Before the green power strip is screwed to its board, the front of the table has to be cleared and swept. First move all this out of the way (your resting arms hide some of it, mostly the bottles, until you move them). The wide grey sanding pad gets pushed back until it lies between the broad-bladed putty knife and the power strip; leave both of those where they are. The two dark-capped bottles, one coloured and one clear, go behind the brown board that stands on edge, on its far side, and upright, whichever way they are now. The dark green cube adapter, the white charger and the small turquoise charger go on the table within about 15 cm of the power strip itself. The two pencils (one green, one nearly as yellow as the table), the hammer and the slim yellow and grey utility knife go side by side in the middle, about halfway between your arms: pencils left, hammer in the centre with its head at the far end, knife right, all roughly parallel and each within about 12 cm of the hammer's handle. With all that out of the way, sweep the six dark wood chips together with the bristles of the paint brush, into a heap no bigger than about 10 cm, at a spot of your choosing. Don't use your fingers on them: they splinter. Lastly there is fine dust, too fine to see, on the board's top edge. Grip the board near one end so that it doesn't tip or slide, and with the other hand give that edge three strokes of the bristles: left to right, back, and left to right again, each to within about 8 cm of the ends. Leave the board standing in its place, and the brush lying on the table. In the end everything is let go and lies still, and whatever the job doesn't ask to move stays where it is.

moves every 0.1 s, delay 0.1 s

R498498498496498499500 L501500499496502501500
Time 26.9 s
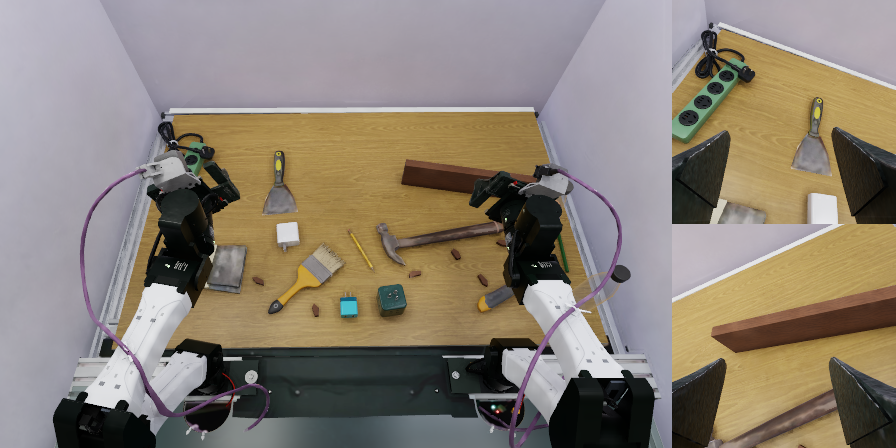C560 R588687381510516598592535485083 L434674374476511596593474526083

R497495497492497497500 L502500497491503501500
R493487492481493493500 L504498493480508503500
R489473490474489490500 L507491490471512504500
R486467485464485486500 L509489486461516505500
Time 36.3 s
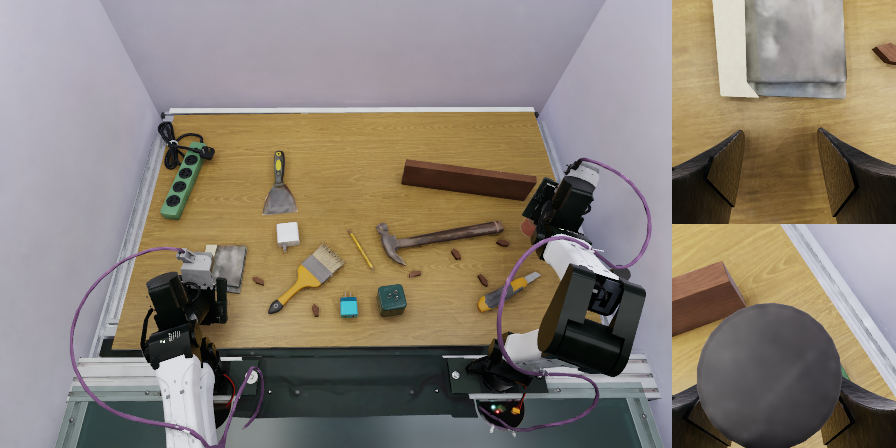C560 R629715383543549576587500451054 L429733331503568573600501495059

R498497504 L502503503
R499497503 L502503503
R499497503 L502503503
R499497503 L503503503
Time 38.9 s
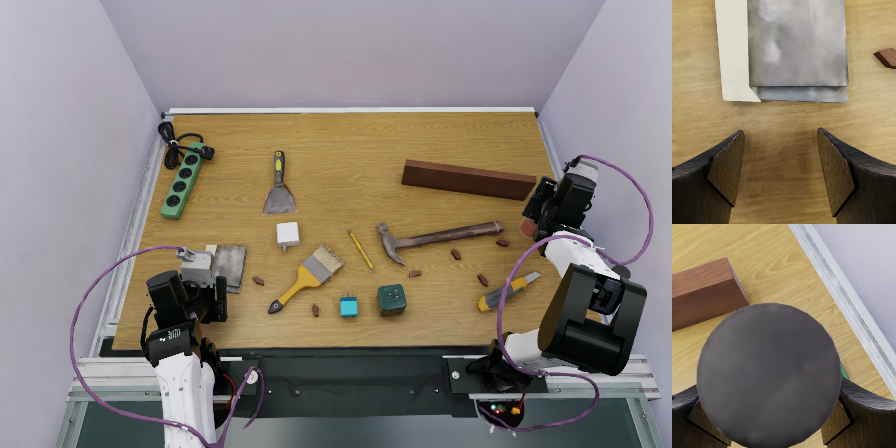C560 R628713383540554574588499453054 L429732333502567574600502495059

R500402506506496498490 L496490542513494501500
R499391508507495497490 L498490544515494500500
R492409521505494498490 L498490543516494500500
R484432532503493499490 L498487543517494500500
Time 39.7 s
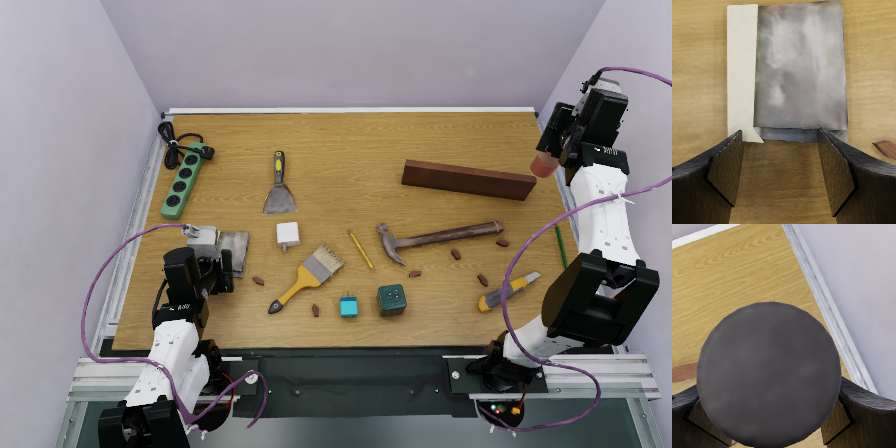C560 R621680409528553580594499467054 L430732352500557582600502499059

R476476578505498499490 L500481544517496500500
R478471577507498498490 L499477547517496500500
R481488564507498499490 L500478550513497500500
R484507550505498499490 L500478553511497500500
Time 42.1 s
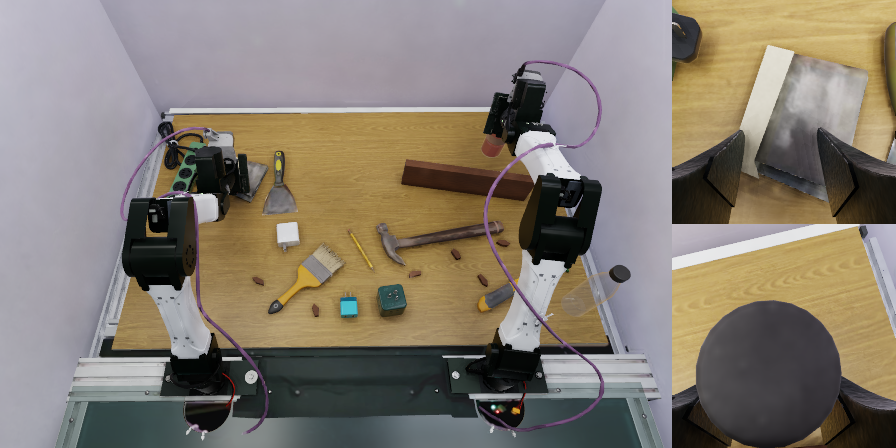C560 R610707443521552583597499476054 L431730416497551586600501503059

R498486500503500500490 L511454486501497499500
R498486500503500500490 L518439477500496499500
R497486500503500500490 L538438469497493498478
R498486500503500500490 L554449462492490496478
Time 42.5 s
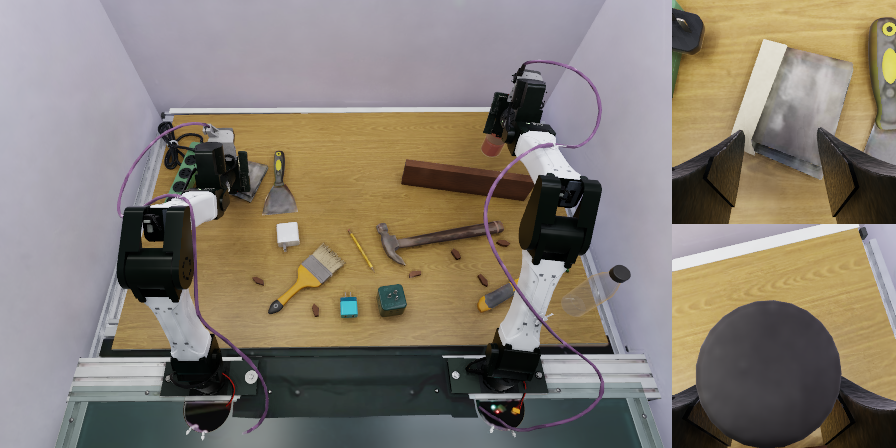C560 R610707443521552583597499476054 L435718410496553585600501504052

R498486500503500500490 L567472457485487495485
R498486500503500500490 L571491451480484495500
R498486500503500500490 L568506446478481496500
R497486500503500500490 L565512444478478497500
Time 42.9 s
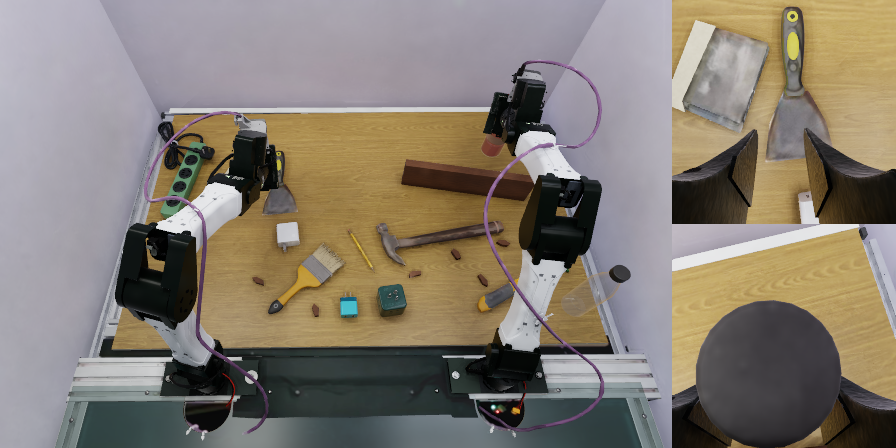C560 R610707443521552583597499476054 L462710399496565576600497508037

R498486500503500500490 L563514446478477498500
R498486500 L562515446477477499500
R498486500 L560512445477477499500
R498486500 L560508444478477500500
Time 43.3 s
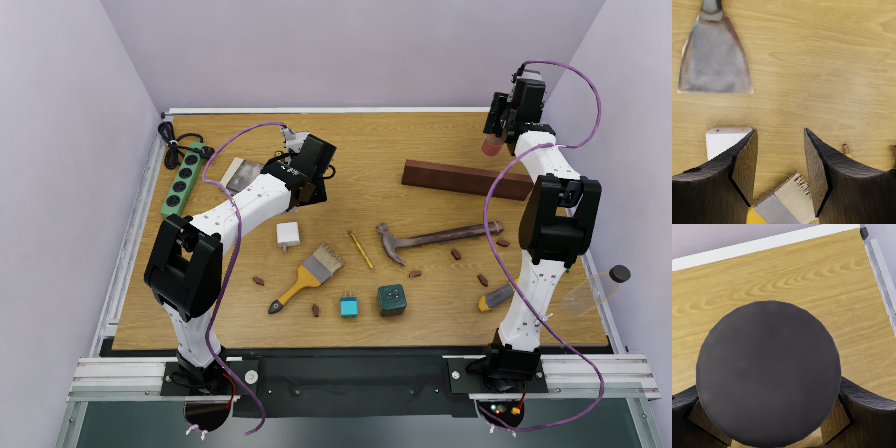C560 R610707443521552583597499476054 L489712385491580560598495521037

R499486500 L557511445479477501500
R499486500 L554516445479478502500
R499486500 L538528452481481503500
R499486500 L524535459483484503500
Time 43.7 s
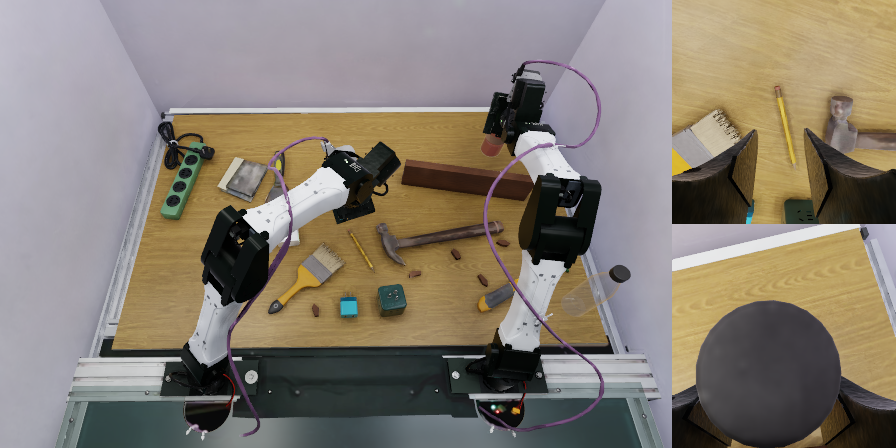C560 R610707443521552583597499476054 L513714373487589544593496536037

R499486500 L506533471488488504500
R499487500 L498526484493491503500
R499487500 L496513492498494502500
R499489500 L495507494499496502500
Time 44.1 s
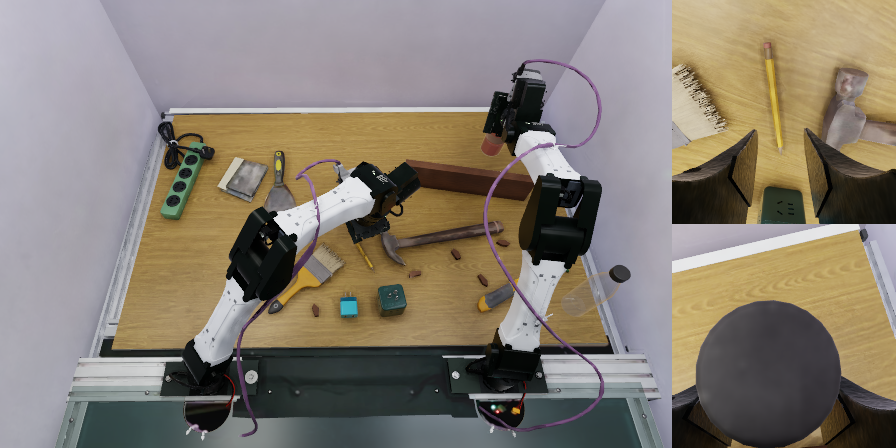C560 R610705443521551583597499476054 L516722367483593534590501543037

R500493500 L495506494499497502500
R500496500 L495505495499498502500
R500497500 L495505495
R500497500 L495505495
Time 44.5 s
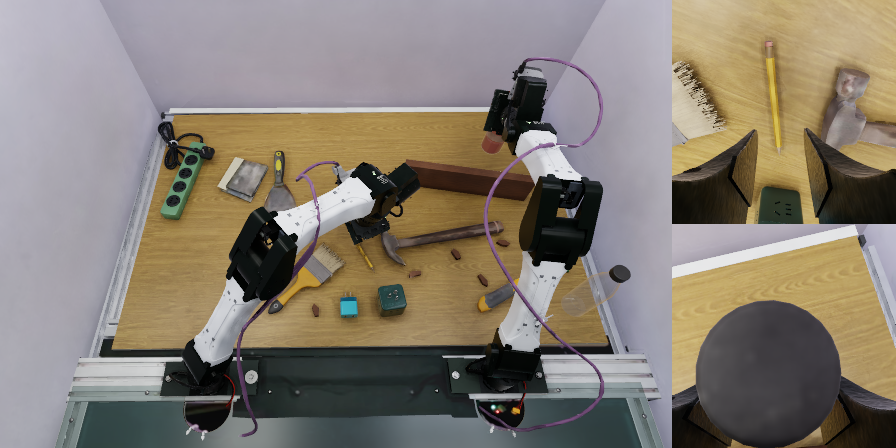C560 R610704443521550584597500476054 L516723366482593533590501544037

R500497500 L495505495
R500497500 L495505495
R500498500 L496504496
L497501498
L498499500
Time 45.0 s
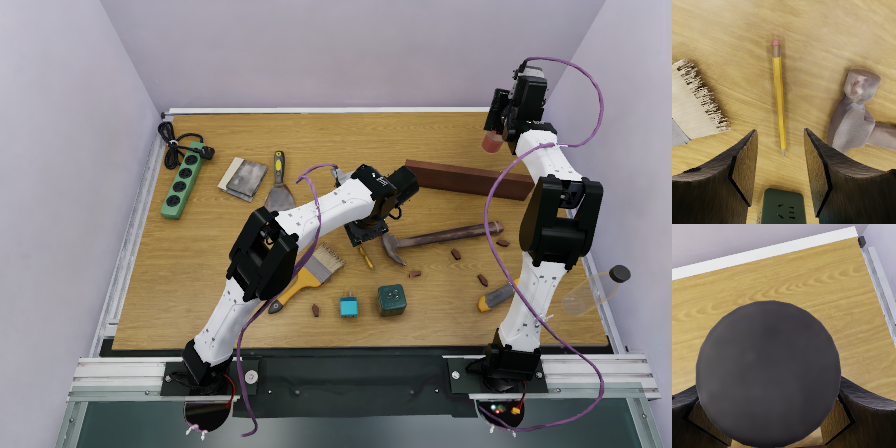C560 R610704443521550584597500476054 L515724365481593532589503545037

L498499500
L498499500
L498499500
L498499500
L498499500
L498499500
L497499500
L497499500
L498499501
L499498501
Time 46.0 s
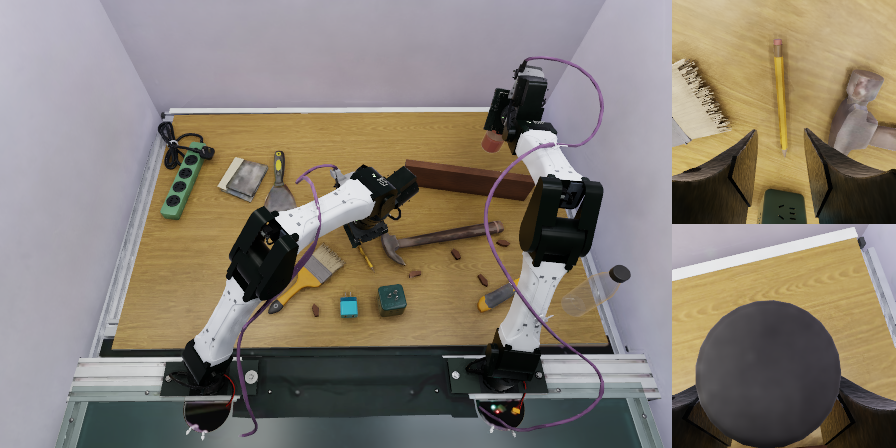C560 R610704443521550584597500476054 L515725365480593531589503546037

L499497501
L499497501
L499497502
L499497502
R501503500 L499501501
R501506500 L500506500
R501513500 L500515499502499501500
R501519499 L502522500502498500500
R501525499 L504524501503498499500
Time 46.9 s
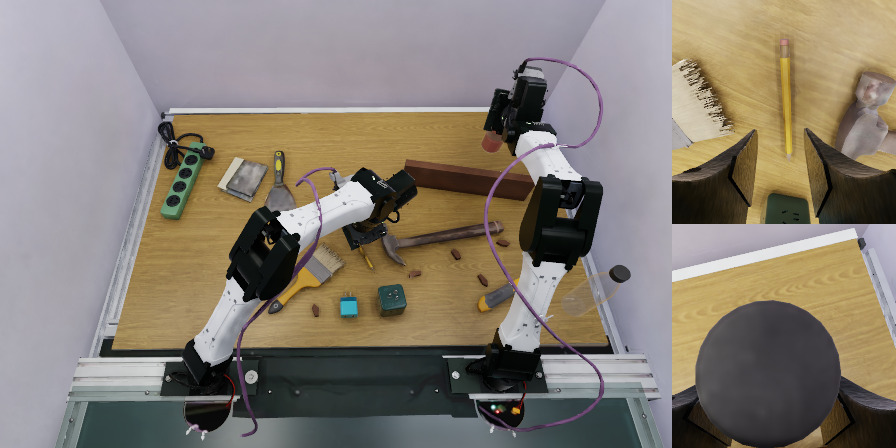C560 R610705443521549584597500476054 L514729364478593530588506547037

R501527500 L506523503503498499500
R501526501 L507520504504499499500
R501526502 L506518505503499499500
R501524503 L505518504
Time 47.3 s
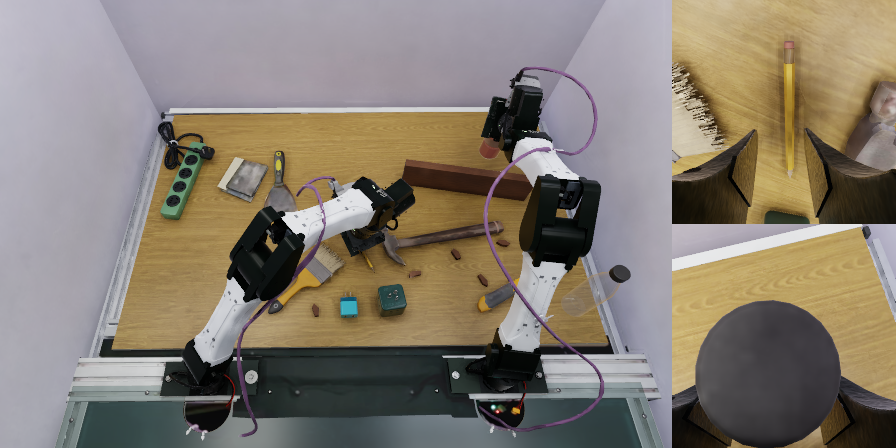C560 R609710442521549585597500476054 L514734364479593531588504548037

R501523503 L504518503
R501521502 L503517503
R501522501497500499490 L502519503
R501523500496500500490 L502520503
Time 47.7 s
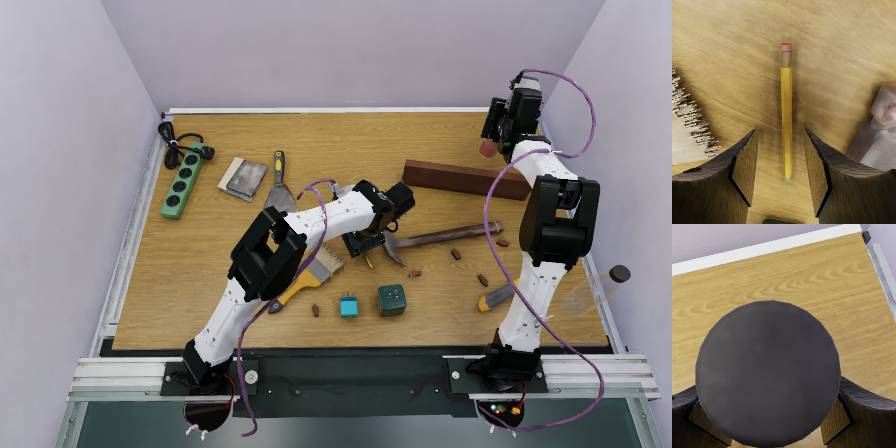C560 R610710443521547586597500476054 L515735364479593531587504548037

R501523500496500500490 L502521503
R500523500496500500529 L503521503501500501464
R500523500496500500529 L502521503501500501464
R500523500495500500527 L499521501500500502477
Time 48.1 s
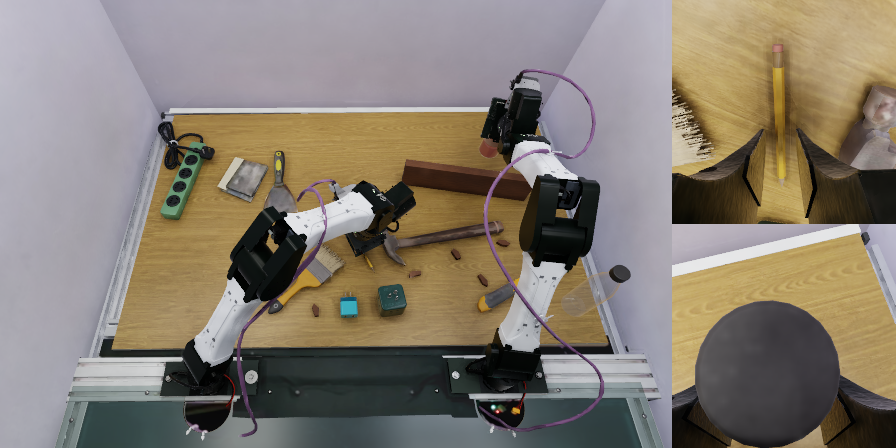C560 R610708444521544587597501476079 L516735365481592533587500549006

R500529496492500500500 L497519498499501503495
R499533494490500500500 L497518497499501503495
R499534493490499501500 L496518498499501503495
R498534493490499501500 L496518498499501503495
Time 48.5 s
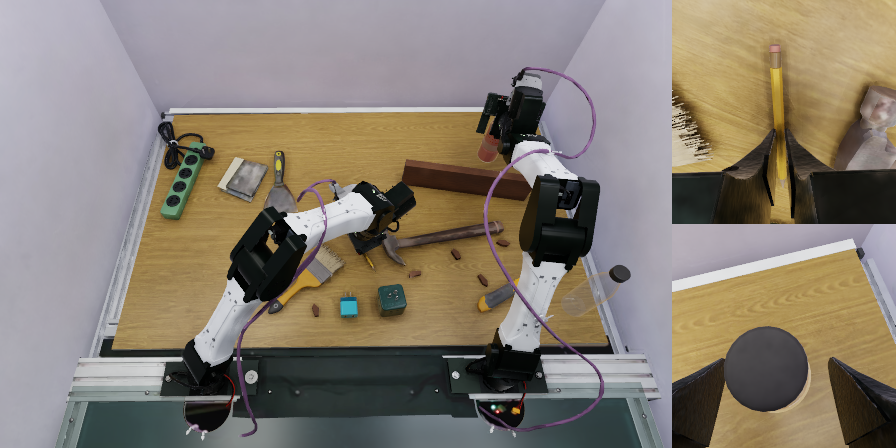C560 R610707445522542588597501475082 L516735365481592533587500549006

R498535493490499501500 L496511498498501503495
R498535493489499501500 L496503498498500503495
R498536492489499501500 L496504498498500503495
R498536492489499501500 L497504498498501503495
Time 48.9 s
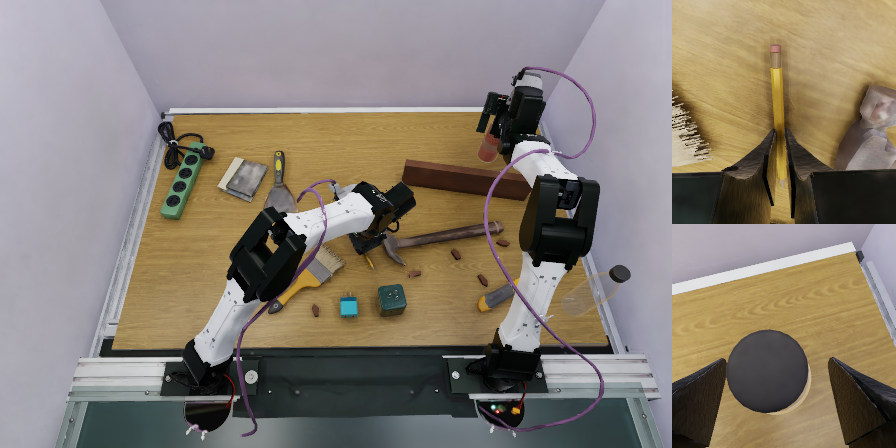C560 R610706445522541589597501475082 L516735365481592534587500549006

R498536492489499501500 L498504499499501503495
R499537492489499501500 L498504499499501503495
R498536492489499501500 L498504499499500503495
R498537492489499501500 L497504499499500503495
R498537492488499501500 L497504499499500503495
R498537491488499501500 L497504499499501503495
R498537491488499501500 L497504499499501503495
R498537491488499501500 L497504499499501503495
R498537491488499501500 L497504499499501503495
R498537491488499501500 L497504499499500503495
R498537491488499501500 L498504499499500503495
R498535492489499501500 L498504499499500503495
R499531494491499501500 L497504500499501503495
R499523495493499501500 L497504499499501503495
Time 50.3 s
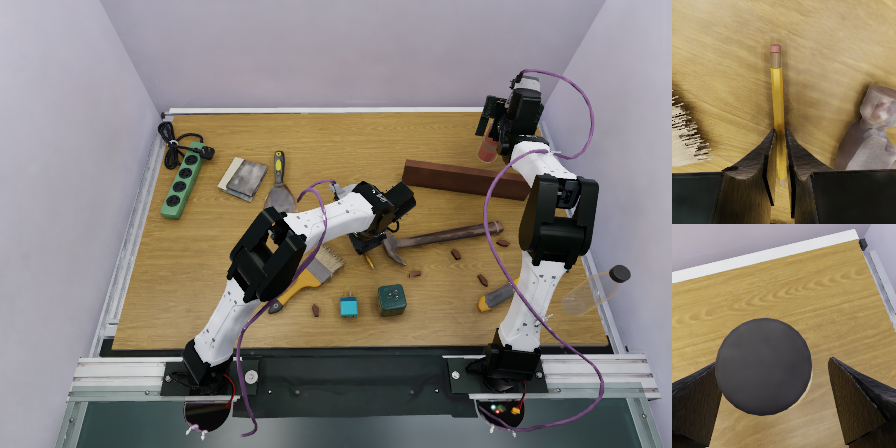C560 R610712444522547586597500475082 L516735365481592534587500549006

R499513497496499500500 L497504499
R499508498 L498504499
R499508499 L498504499
R499508498 L497504499
R499508498 L498504499
R499508498 L497504500
R499508498 L497504499
R499508498 L498504499
R499507499 L498504499
R498499495 L497495500
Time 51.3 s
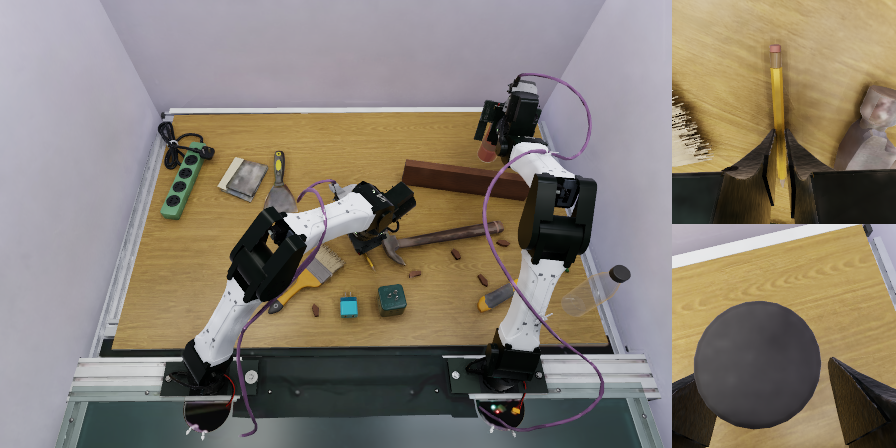C560 R610713443522548585597499476082 L516735365481592534587500549006

R497489492 L497486500
R494466480 L491470510500503502495
R491443470 L487455522501506500495
R491414460 L476453544501513499495
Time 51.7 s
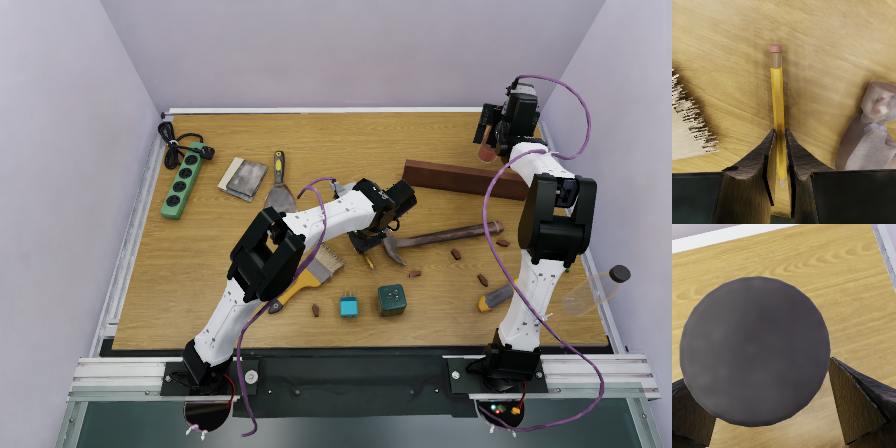C560 R609714439521554582597498476082 L515731365480592533588502547006

R492393457505501500500 L465454562502518498495
R499397449505502500500 L457466576502523497495
R504412442503504500500 L457477580502528497495
R511440428501506500500 L464489578502531496495
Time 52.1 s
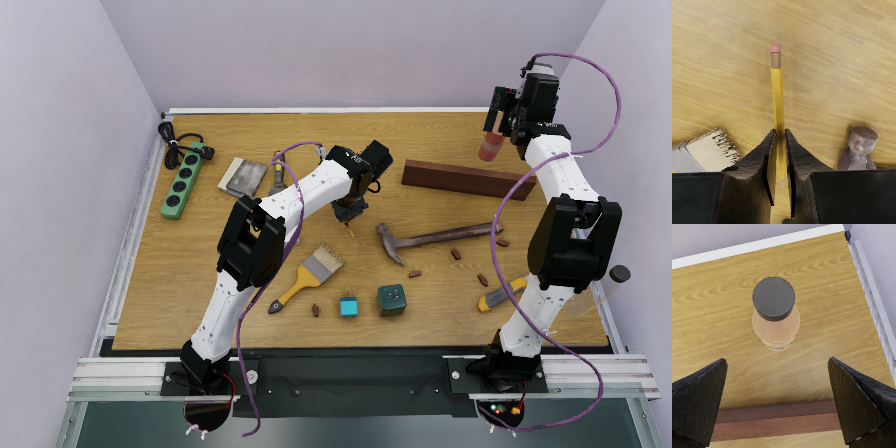C560 R607685427521549585597499477082 L500722386484592535593502537006

R517461415500508500500 L472500578503533496495
R522481403499511501500 L482516562502530497495
R526490400499513501500 L489524548502527497495
R526493402500515500500 L499526527502520497495
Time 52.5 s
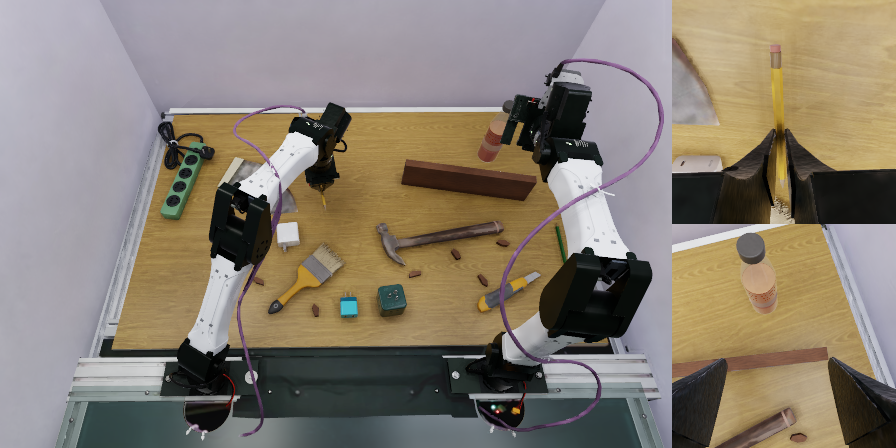C560 R610676400526549583596499471082 L487726406493593536599502516006

R524496404501516500500 L507523517504514496495
R523498404501518501500 L512518512505510495495
R523500403500520501500 L511517509504507496495
R523504403500524502500 L512507511505505495495
